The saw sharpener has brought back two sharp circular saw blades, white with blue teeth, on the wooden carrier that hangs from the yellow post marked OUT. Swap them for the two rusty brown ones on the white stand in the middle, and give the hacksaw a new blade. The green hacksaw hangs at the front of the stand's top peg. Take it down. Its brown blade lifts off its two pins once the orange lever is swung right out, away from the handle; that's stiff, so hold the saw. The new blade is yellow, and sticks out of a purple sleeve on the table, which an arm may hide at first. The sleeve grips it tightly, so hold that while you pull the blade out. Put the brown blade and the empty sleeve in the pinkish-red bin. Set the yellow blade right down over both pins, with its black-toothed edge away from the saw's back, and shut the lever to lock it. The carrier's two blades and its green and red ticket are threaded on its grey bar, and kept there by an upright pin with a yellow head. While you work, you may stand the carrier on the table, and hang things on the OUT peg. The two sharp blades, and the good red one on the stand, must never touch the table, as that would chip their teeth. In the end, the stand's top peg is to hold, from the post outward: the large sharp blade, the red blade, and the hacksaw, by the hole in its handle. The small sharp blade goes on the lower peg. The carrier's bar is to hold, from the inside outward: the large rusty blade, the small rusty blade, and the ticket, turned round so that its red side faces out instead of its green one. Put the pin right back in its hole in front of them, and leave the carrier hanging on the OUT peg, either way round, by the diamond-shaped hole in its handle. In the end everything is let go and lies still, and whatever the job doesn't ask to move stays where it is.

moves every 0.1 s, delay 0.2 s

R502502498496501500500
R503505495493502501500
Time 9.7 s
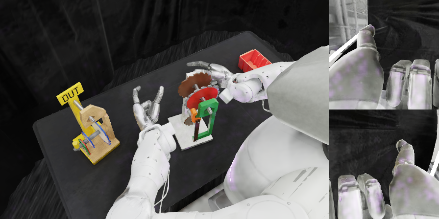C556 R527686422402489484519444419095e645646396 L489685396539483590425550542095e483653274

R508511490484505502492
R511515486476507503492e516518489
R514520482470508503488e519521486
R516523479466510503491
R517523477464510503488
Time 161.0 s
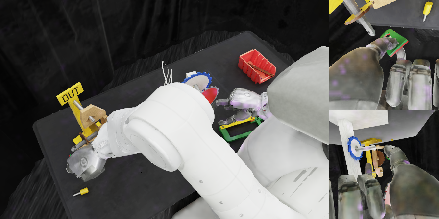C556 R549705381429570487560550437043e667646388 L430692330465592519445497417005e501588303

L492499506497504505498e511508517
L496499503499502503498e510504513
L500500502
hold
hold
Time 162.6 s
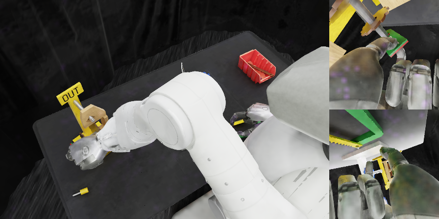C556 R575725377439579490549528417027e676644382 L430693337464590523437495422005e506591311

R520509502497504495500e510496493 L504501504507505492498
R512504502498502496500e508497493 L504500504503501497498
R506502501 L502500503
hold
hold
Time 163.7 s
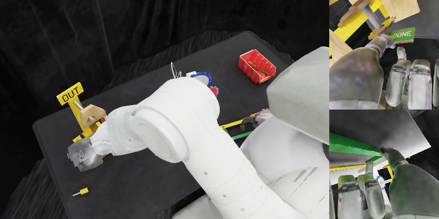C556 R583732378445583490545519413027e679644379 L432693339477591535432511427017e504587304

R498503500e503506494 L503489496
R500503500e504506493 L504485495499502500500
R501503499 L505483493498503501500
R500502500501500500474 L503493494493510502500e504492495
R500503500501500500474 L502505496489518503500e500500500
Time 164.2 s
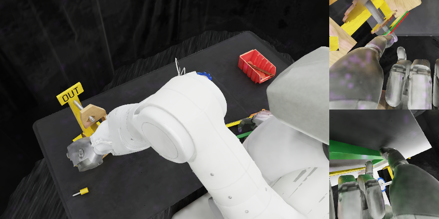C556 R582734377445583490545519413027e679647378 L434687337477591534431509429017e506584304

R500502500500500500491 L503515494484524504500
R500502500500500500491 L504520495481529504500
R501497500500500500491 L504525495480531504506
R501492500e507496495 L503527494480532505506e495518512
R500483500e510490495 L502528493480532505500e492519509
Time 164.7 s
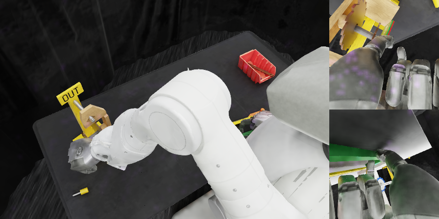C556 R582734377445583490545520413011e679647378 L435695334482597514406487470020e508587308

R501477499 L500529490480531505500
R501482501 L499530487480531505500
R500489501 L497530484480531505500
R500494501 L495531481480531505505e491530508
R500498501 L494531479480532506505e490531505
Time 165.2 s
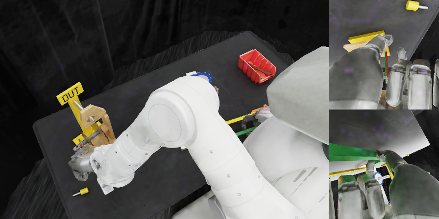C556 R582725377445583490545520413011e682642377 L434710328473596489409479536022e506601316

L492530480481530506500
L494530485481530505500
L496525493483526505500
L498521500486521504500e501524504
L499513502491514503500e496510498
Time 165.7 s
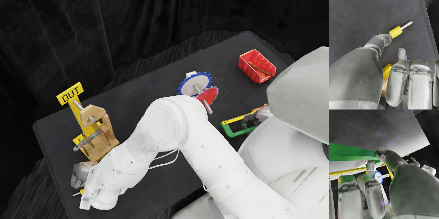C556 R582725377445583490545520413011e683642377 L430725319453585477446493584026e505618321

L498507500495507502500
Re503503495 L499504501497504501500
Re503503495
hold
hold
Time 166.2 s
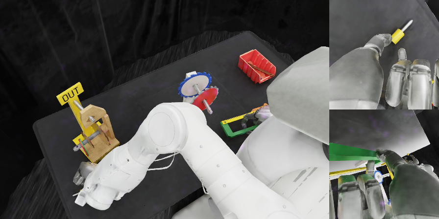C556 R582725377445583490545520413011e683642376 L430729320447582476459500591026e505624322

hold
hold
hold
hold
hold
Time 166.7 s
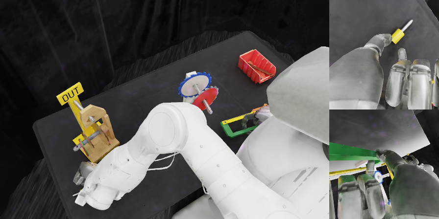C556 R582724377445583491545520413011e683642376 L430729320447581476459500591026e505624322

R496498501497502500491 L497503498
R493496502495504500491 L494507497500499501500
R486491506489509501491 L493508495
R480487508484513502491 L493507496500498500500e485498488
R476483509481514503491 L496505497e485493487
